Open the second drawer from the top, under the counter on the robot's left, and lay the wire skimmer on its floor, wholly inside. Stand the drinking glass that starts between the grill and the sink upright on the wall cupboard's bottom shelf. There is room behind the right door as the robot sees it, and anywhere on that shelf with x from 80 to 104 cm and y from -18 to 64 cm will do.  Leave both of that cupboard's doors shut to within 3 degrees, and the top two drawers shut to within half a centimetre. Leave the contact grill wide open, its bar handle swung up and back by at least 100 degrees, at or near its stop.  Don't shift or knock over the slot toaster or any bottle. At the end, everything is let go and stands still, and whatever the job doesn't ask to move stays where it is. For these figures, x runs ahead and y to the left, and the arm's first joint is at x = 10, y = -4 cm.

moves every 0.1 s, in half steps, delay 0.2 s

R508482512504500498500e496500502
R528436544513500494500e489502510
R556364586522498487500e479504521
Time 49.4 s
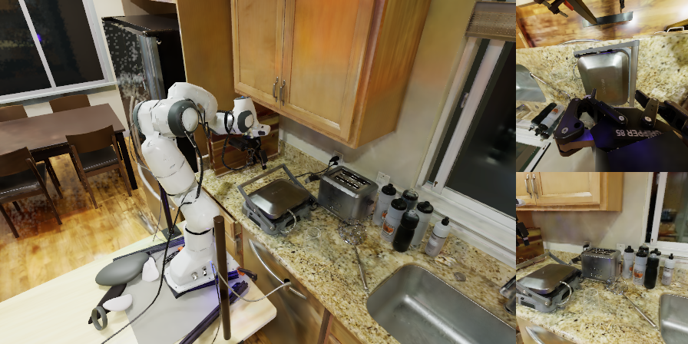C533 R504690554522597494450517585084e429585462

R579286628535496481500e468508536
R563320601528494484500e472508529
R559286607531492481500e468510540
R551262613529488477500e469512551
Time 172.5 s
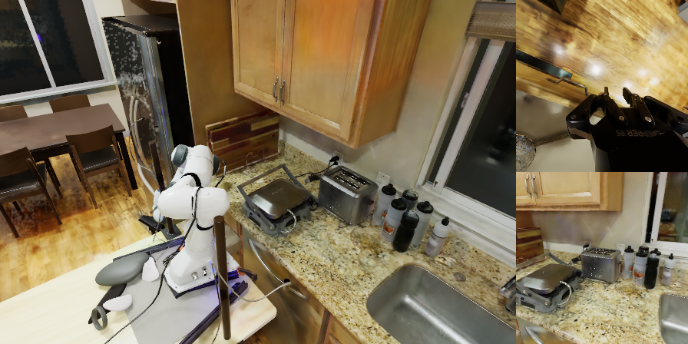C533 R350819564474596489415482549036e430670540

R498518519506498499500
R496516515
R496514511
R497508504
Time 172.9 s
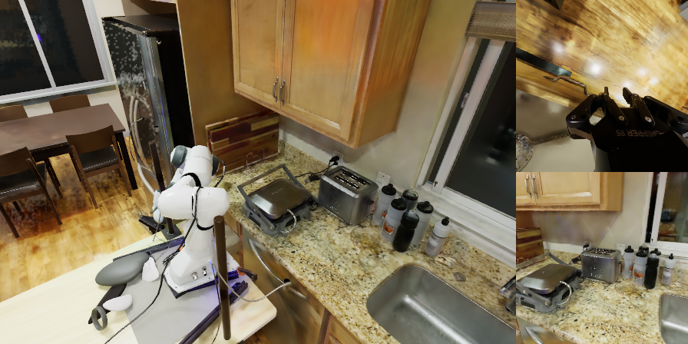C533 R350821566474596491414481547036e429671540

R498504501
hold
hold
R503496501
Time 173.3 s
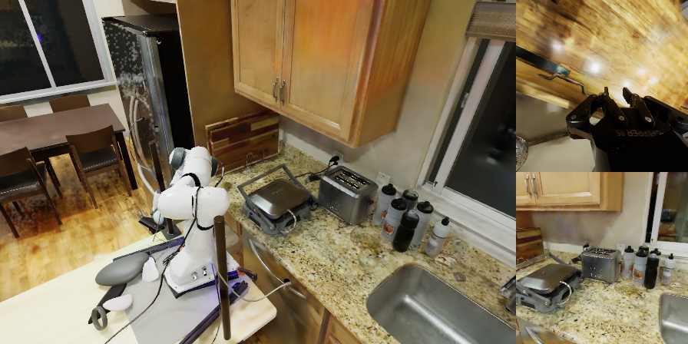C533 R350822566474596492414481547036e428673540

R502496499
R502496499
R502496499
R502496499
R502496499
R502496499
R502496499
R502496499
R502496499
R502496499
R502496499
R502496499
R501496497
R501496497
R500496496
R500498496
R502498495
R503498496
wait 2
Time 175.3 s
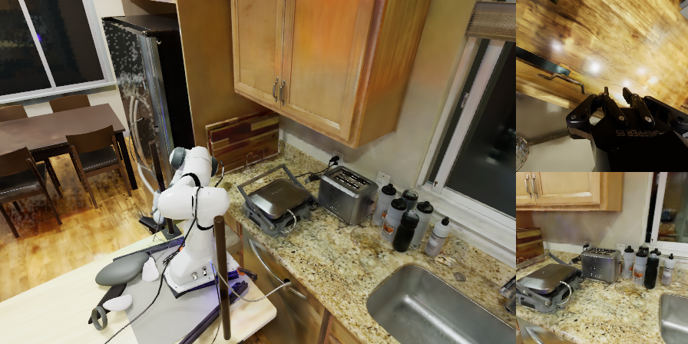C533 R350822566474596492414481547036e428672540

R510500506
R518500514
R525502519
R530502521
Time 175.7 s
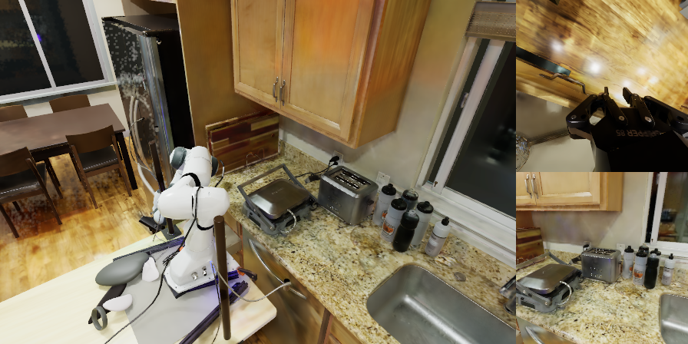C533 R350822566474596492414481548036e429672540

R540502527500494500500
R549502532501490497500
R568506547504476494500
R585508559505462488500
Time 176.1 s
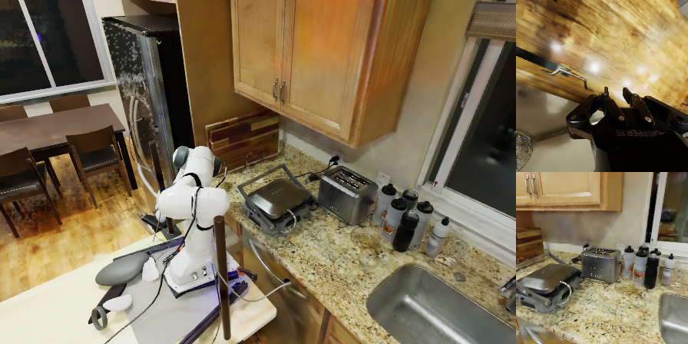C533 R353821569473596492415480549036e432672540

R590510565508452485500
R590510569510446484500
R585510569510444484500
R578510568510442484500
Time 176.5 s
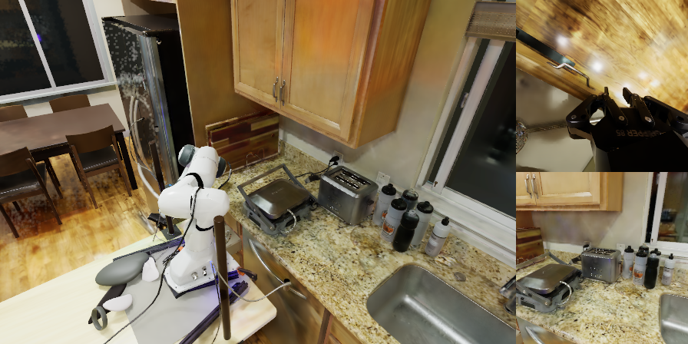C533 R362821573478597490408483534036e438672541

R574508568510442484500
R569508568512440483500
R568508567512440483500
R571508568510440484500
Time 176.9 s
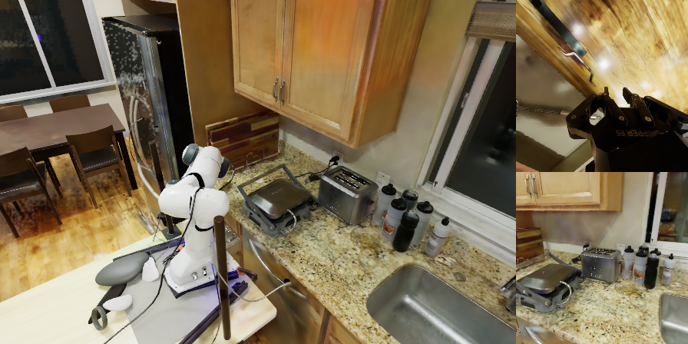C533 R374821581489599489401490505036e442671541

R574508568510440484500
R576508569510440484500e491504500
R584510575513446476500e478500500
R590510578516450470500
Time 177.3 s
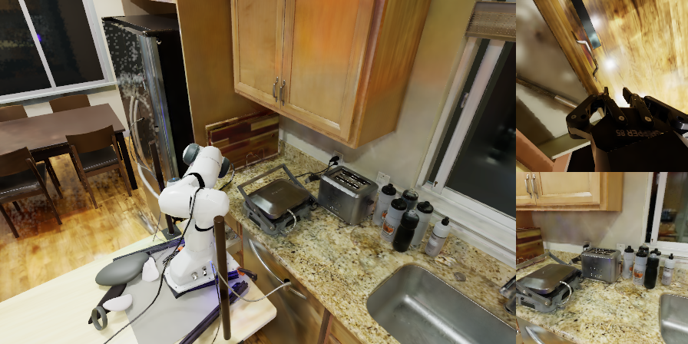C533 R380821586497600491402495480036e442671541

R592510584520454459500
R592508588522458454500
R592506591523460451500
R590504592524462448500
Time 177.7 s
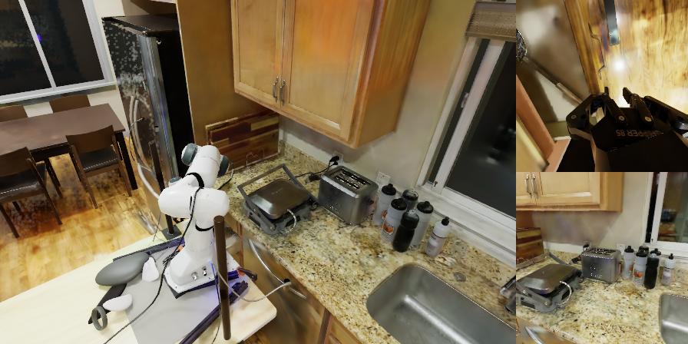C533 R392822593510599497409508460036e440670541

R588502593524464448500
R588500593526466449500
R586500594525468452500
R585500592524472457500
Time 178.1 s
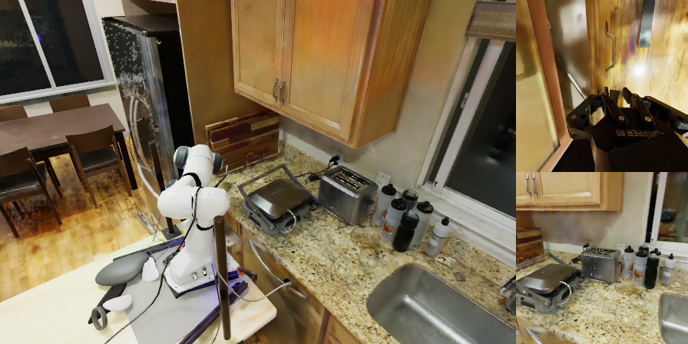C533 R404823602531594510422531446036e432670541

R564504576519480466500
R555508567513486476500
R547512559510490484500
R531514545506492490500
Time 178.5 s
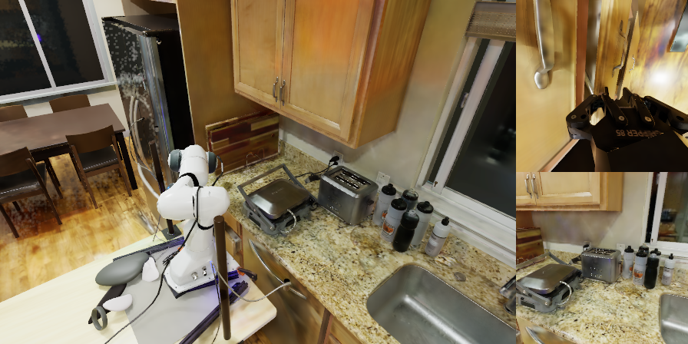C533 R416821611546586523436550441036e427671540

R530516543505494491500
R529516541502494495500
R528516540502494495500
R524518535500494496500
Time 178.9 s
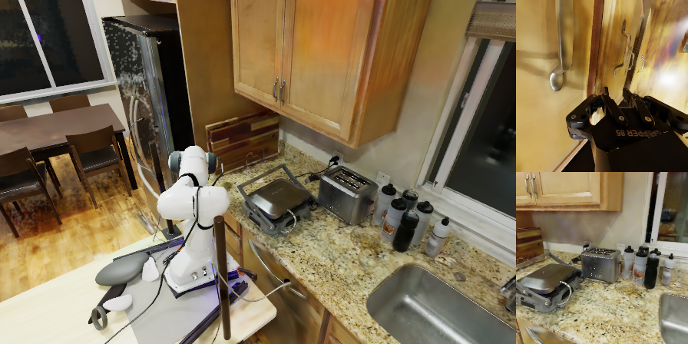C533 R421821615549583526438554442036e427673540

R523518533500492496500
R520518532498492496500
R520518532498492496500
R523518533499492498500
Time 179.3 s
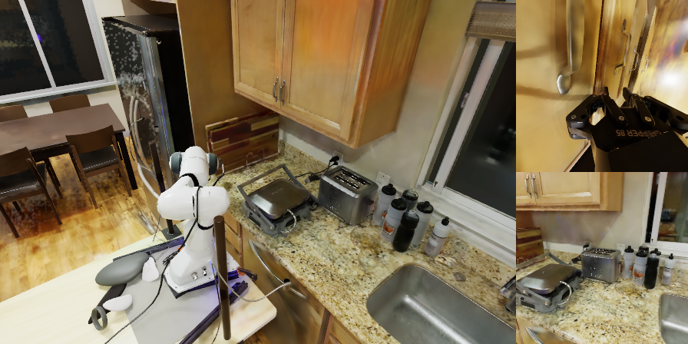C533 R424821617549583526439555443036e428674540

R527518536499494498500
R532516538499494498500
R532516538499494498500
R532516538498494496500
R532516538500494496500
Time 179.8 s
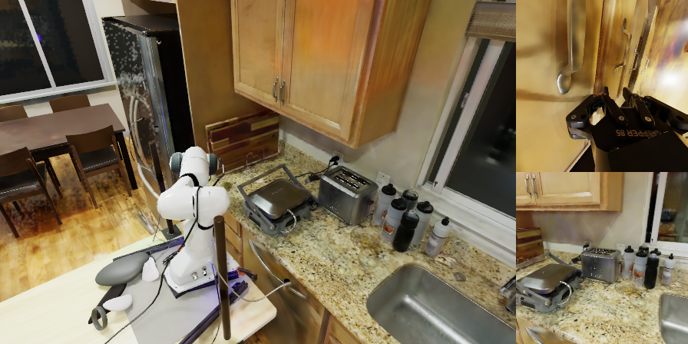C533 R424821618549583526439554443036e428674540

R532516538500494496500
R532516538500494496500
R534514537500494496500
R534514537500494496500
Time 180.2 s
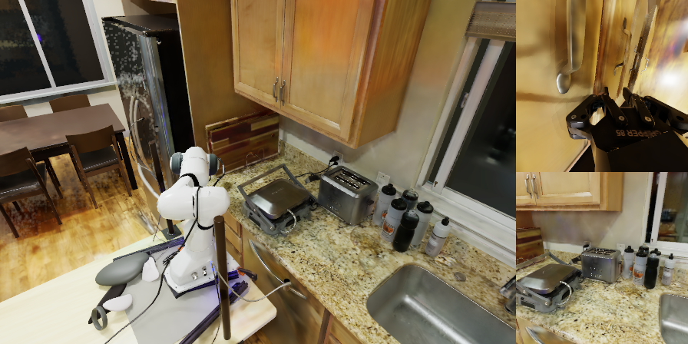C533 R424821618549583526439554442036e429674540

R534514537500494496500
R498484523495504504514
R464452509490514512514
R433422495486522520510
R407398479482524522500
R390390454477526527500
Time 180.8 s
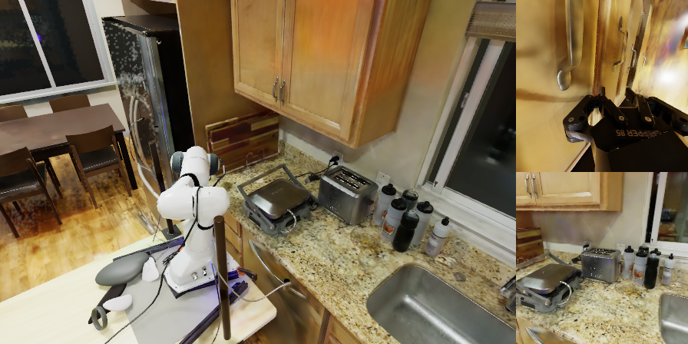C533 R421819619547585523434551445049e429672540

R384390437475526526500
R407384428478530524500
R430376425479534521500
R482366431486538513500
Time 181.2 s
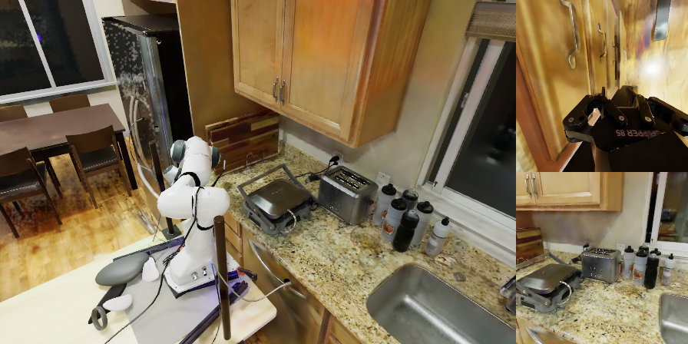C533 R405802616537592511420538454049e431660540

R524360435492542506500
R561360439497544499500
R579360439500544496500
R584362439501544493500
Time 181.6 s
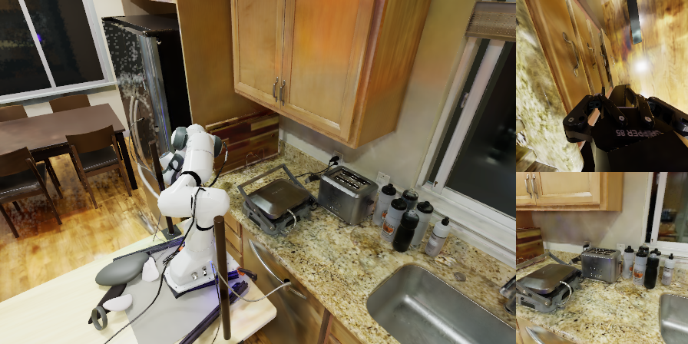C533 R401783610532595501410531470049e435644538

R582360440501544493500
R578360441503544492500
R577360444503544492500
R575360445503544492500
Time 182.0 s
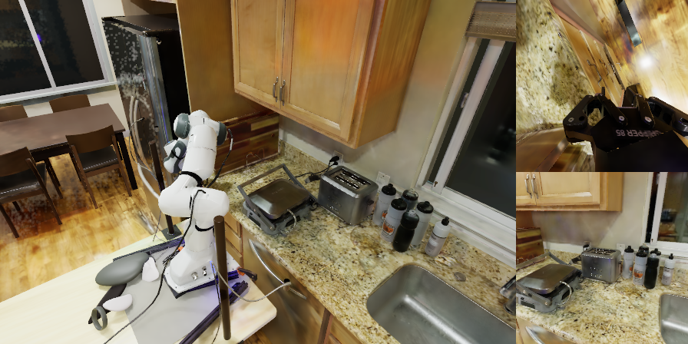C533 R414763605536593495407535491049e442626531

R575362448504542494500
R579368448503542492500
R586376449501542488500
R581400451496538488500
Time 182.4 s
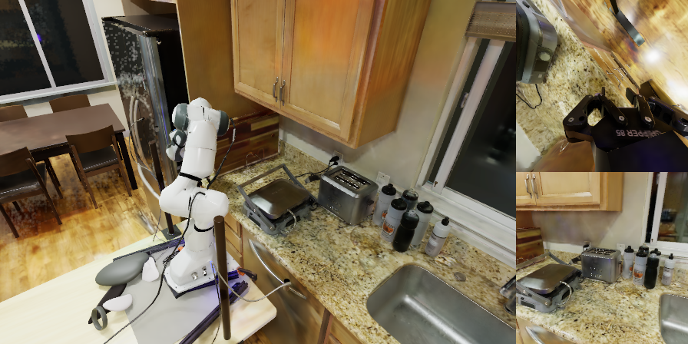C533 R428743599539591490410541514049e445611520

R573424458494532487500
R566444463490528489500
R543466474492520493500
R543472479490520494500
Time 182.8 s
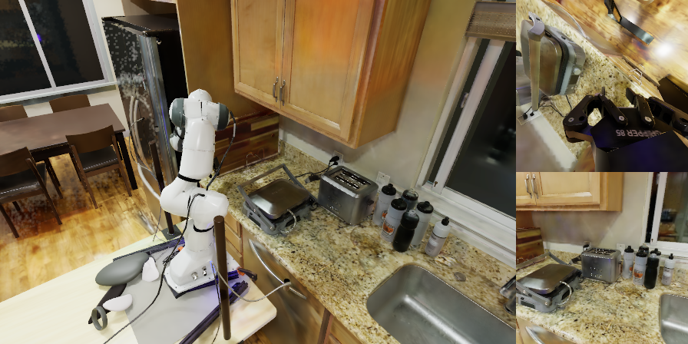C533 R443727593545587481418549530049e447603511

R550472480489522492500
R559468480487524491500
R544474490490520494500
R546474493490520494500
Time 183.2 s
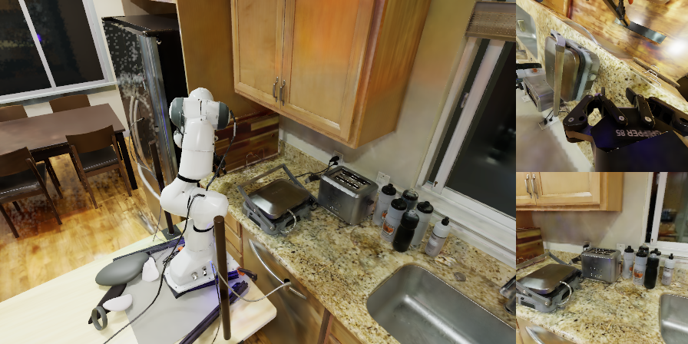C533 R454722587550582473426557537049e447601509

R549472491488522495500
R557468490487524491500
R543476497488518495500
R544478498490518494500
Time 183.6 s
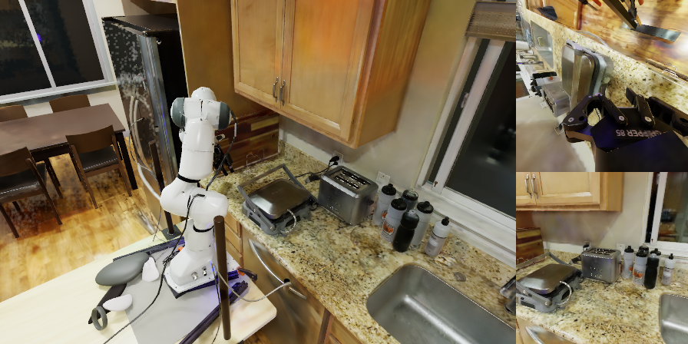C533 R465717583553576463436565541049e448601509

R549480496489520492500
R555478495487522491500
R548486503488518495500
R542492508491516495500
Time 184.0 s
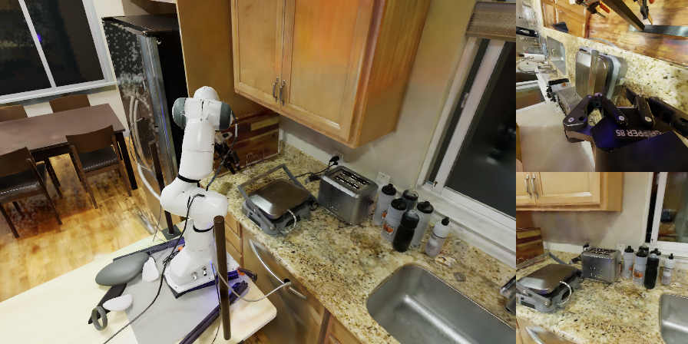C533 R475712579554570454445571544049e450601509

R535496512491514495500
R530498512491512495500
R525500514492510497500
R520502517493508499500
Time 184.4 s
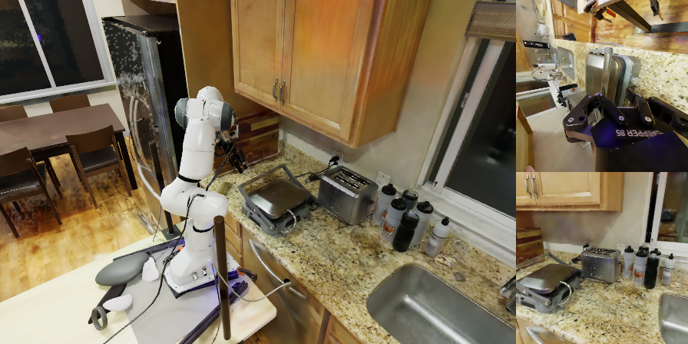C533 R484708576553566446454576546049e451602510

R514504520493506499500
R512506521496504500500
R509506522496504500500
R508506521494504501500
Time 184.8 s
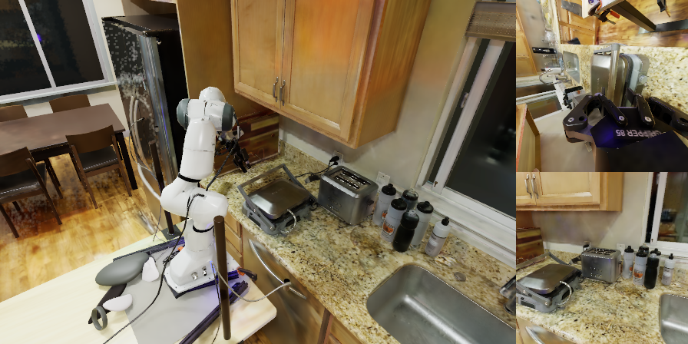C533 R489706574553562442459578547049e452603511

R510506520494504501500
R506510522
R501512524
R496514524
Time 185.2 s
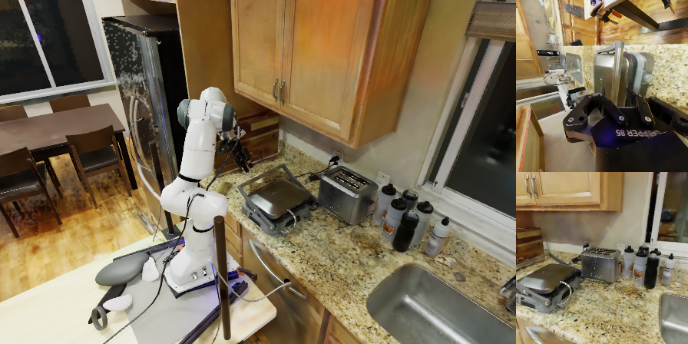C533 R491705573553560440462580547049e453604511

R492512524
R492512524
R492512524
R492512524
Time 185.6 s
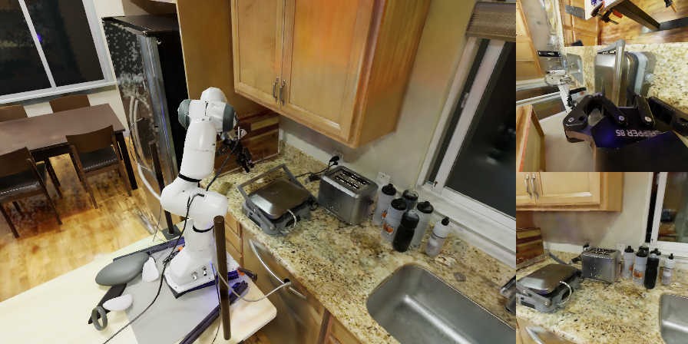C533 R492705573553560440462580547049e453604512

R492508520
R494502514
R495498507
R496494502
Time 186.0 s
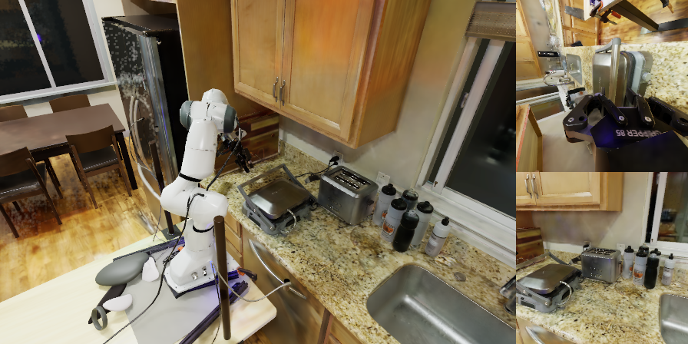C533 R491707576552560439462580546049e454607514

R499494498
R500496496
R500498496
R500498496
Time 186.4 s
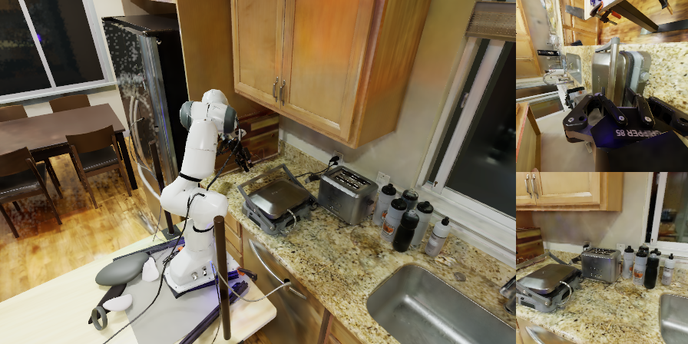C533 R491707577552560439461580545049e454607515

R500498496
R499498494
R500498496
R500498496
R499498494
R499498494
R499498494
R499500494
R500500496
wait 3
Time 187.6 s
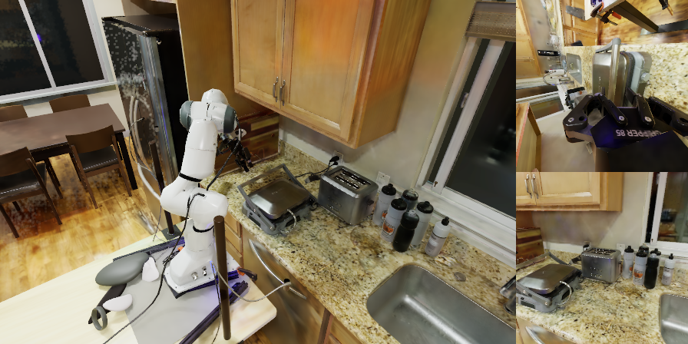C533 R491706576552560439461580545049e454607515

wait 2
R512518488
R523532473
R532542464
R535544463
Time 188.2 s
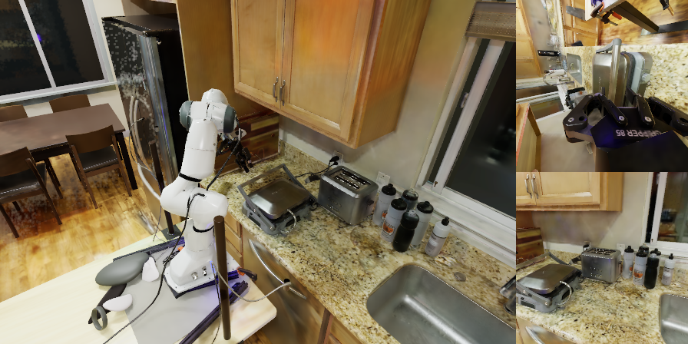C533 R491707575552560439460580545049e454607514

R532538466
R523524480
R520516486
R517512489505498496500
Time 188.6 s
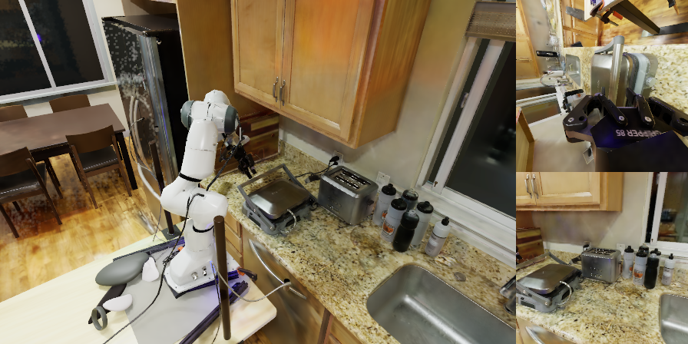C533 R496714569550560437459580544049e455606513

R518512491505498496500
R519514493505498496500
R521514492505498496500
R522514494505498493500
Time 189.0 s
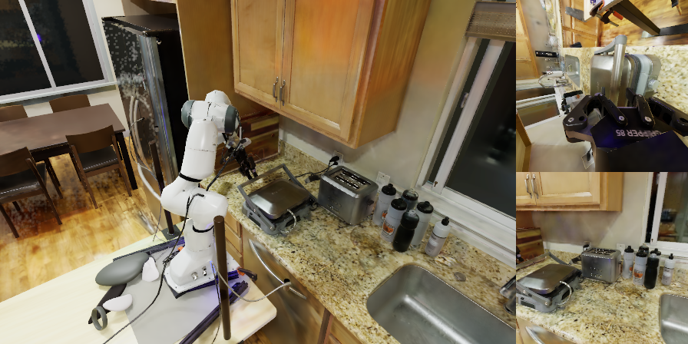C533 R497715567549560437459580544049e456605512

R522514494505498493500
R519510497505498493500
R514506502504498494500
R513502505504498494500
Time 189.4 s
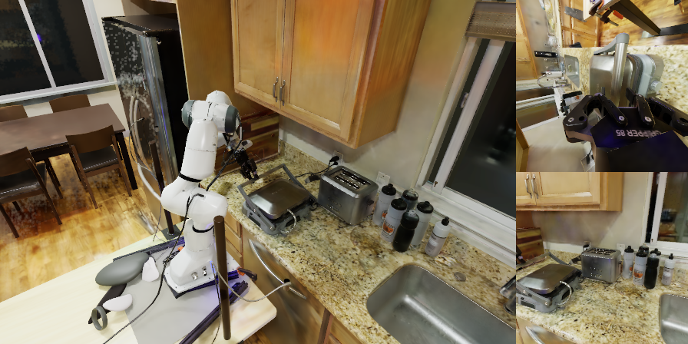C533 R498717565549560437459580544049e456605512

R512500507505498493500
R512500507505496493500
R511500508505496493500
R507502505505498496500
